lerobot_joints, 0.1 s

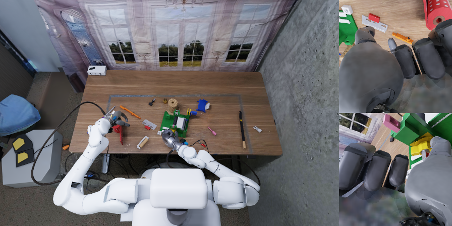R joints -53 -42 -47 -133 -143 34 18, 447 13 81, 94 -18 -28, -20 -98 -3, 53, tips -72 -129 235, -68 -192 235, -26 -135 139, -12 -144 129, 5 -151 122. L joints 75 60 -18 -134 10 43 -45, 449 292 181, -17 -40 -90, 82 45 -36, 32, tips -69 148 218, -70 190 219, -32 147 125, -13 153 117, 9 153 118. Camera -107 31 1335, 48 0 -88, 1 -100 1
{"right_j1.pos": -53.1, "right_j2.pos": -41.7, "right_j3.pos": -47.1, "right_j4.pos": -133.2, "right_j5.pos": -142.9, "right_j6.pos": 33.6, "right_j7.pos": 17.8, "right_grip.pos": 57, "right_thumb_x.pos": -72.0, "right_thumb_y.pos": -129.3, "right_thumb_z.pos": 235.2, "right_index_x.pos": -68.2, "right_index_y.pos": -192.3, "right_index_z.pos": 235.3, "right_middle_x.pos": -26.0, "right_middle_y.pos": -134.9, "right_middle_z.pos": 138.8, "right_ring_x.pos": -11.8, "right_ring_y.pos": -143.6, "right_ring_z.pos": 128.7, "right_little_x.pos": 5.4, "right_little_y.pos": -150.9, "right_little_z.pos": 122.4, "left_j1.pos": 75.2, "left_j2.pos": 60.3, "left_j3.pos": -17.7, "left_j4.pos": -133.9, "left_j5.pos": 9.7, "left_j6.pos": 43.4, "left_j7.pos": -45.2, "left_grip.pos": 34, "left_thumb_x.pos": -69.2, "left_thumb_y.pos": 148.0, "left_thumb_z.pos": 218.4, "left_index_x.pos": -69.5, "left_index_y.pos": 189.5, "left_index_z.pos": 218.6, "left_middle_x.pos": -31.6, "left_middle_y.pos": 146.9, "left_middle_z.pos": 124.8, "left_ring_x.pos": -13.0, "left_ring_y.pos": 153.3, "left_ring_z.pos": 116.9, "left_little_x.pos": 8.7, "left_little_y.pos": 152.7, "left_little_z.pos": 118.4}

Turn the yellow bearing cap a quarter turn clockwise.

{"right_j1.pos": -53.1, "right_j2.pos": -41.5, "right_j3.pos": -47.9, "right_j4.pos": -132.0, "right_j5.pos": -143.5, "right_j6.pos": 33.0, "right_j7.pos": 17.3, "right_grip.pos": 60, "right_thumb_x.pos": -71.9, "right_thumb_y.pos": -129.5, "right_thumb_z.pos": 235.1, "right_index_x.pos": -68.2, "right_index_y.pos": -192.3, "right_index_z.pos": 235.3, "right_middle_x.pos": -26.0, "right_middle_y.pos": -134.9, "right_middle_z.pos": 138.8, "right_ring_x.pos": -11.8, "right_ring_y.pos": -143.6, "right_ring_z.pos": 128.7, "right_little_x.pos": 5.4, "right_little_y.pos": -150.9, "right_little_z.pos": 122.4, "left_j1.pos": 75.2, "left_j2.pos": 60.3, "left_j3.pos": -17.7, "left_j4.pos": -133.9, "left_j5.pos": 9.7, "left_j6.pos": 43.4, "left_j7.pos": -45.2, "left_grip.pos": 33, "left_thumb_x.pos": -69.3, "left_thumb_y.pos": 147.9, "left_thumb_z.pos": 218.4, "left_index_x.pos": -69.6, "left_index_y.pos": 189.8, "left_index_z.pos": 218.6, "left_middle_x.pos": -31.6, "left_middle_y.pos": 146.9, "left_middle_z.pos": 124.8, "left_ring_x.pos": -13.0, "left_ring_y.pos": 153.3, "left_ring_z.pos": 116.9, "left_little_x.pos": 8.7, "left_little_y.pos": 152.7, "left_little_z.pos": 118.4}
